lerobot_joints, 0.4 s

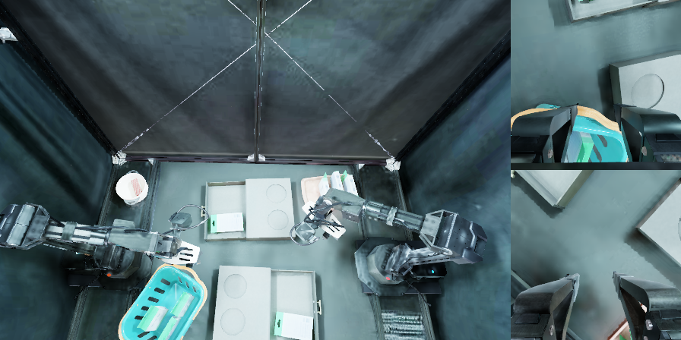R joints -30 -9 33 12 71 -76, 91 -221 123, -22 1 -98, 73 67 -16, 35. L joints -4 -27 40 2 61 -85, -20 204 176, 1 -27 -96, -17 -95 27, 36. Camera -176 11 1138, 45 -1 -90, 2 -100 1
{"right_j1.pos": -30.0, "right_j2.pos": -8.6, "right_j3.pos": 32.8, "right_j4.pos": 12.3, "right_j5.pos": 71.0, "right_j6.pos": -75.7, "right_grip.pos": 56, "left_j1.pos": -3.6, "left_j2.pos": -27.2, "left_j3.pos": 40.1, "left_j4.pos": 2.1, "left_j5.pos": 60.9, "left_j6.pos": -85.3, "left_grip.pos": 57}

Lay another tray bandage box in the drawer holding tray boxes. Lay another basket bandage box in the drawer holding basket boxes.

{"right_j1.pos": -38.7, "right_j2.pos": -6.3, "right_j3.pos": 30.8, "right_j4.pos": 8.4, "right_j5.pos": 71.8, "right_j6.pos": -92.7, "right_grip.pos": 54, "left_j1.pos": -12.2, "left_j2.pos": -25.4, "left_j3.pos": 37.8, "left_j4.pos": 3.5, "left_j5.pos": 65.2, "left_j6.pos": -90.2, "left_grip.pos": 56}
